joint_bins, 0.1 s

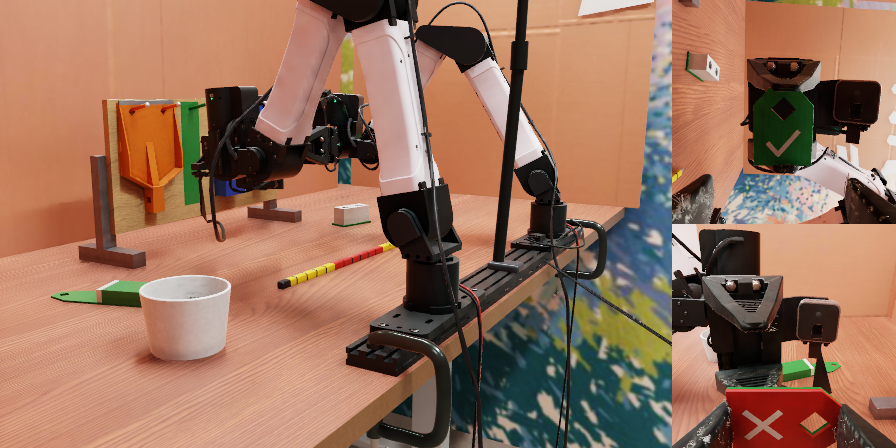R joints 16 119 60 64 -75 5, 382 23 189, -1 100 3, 100 1 -2, 50. L joints -1 102 37 62 73 -88, 360 82 187, 28 -96 0, 3 0 100, 59. Camera -320 965 277, 53 -83 -19, -84 -54 0

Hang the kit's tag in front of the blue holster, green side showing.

128 128 127 128 128 128 102 128 128 128 128 128 128 151
